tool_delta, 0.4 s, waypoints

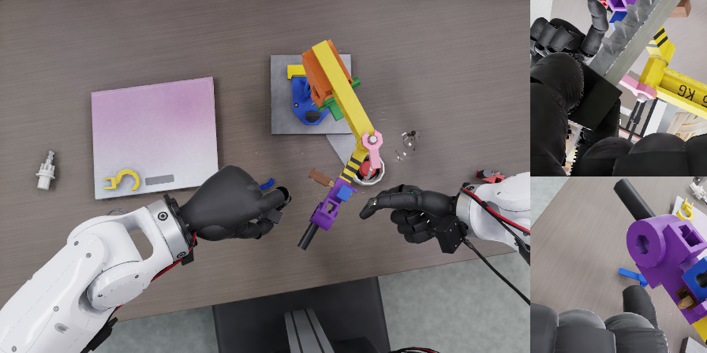R 170 901 3, -99 2 15, 1 -99 15, 56, tips -6 -106 202, 2 -180 198, -3 -123 118, 10 -123 107, 23 -120 99. L 11 797 6, 73 58 -36, 40 6 91, 15, tips -16 128 194, -18 152 192, -27 122 116, -12 121 111, 6 120 104. Camera 1167, 0 100 8, 100 0 0

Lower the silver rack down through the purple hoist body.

R500500500500500500502t500500500i500500500l500500500 L400543528508461517485t500500500i500500500m500500500
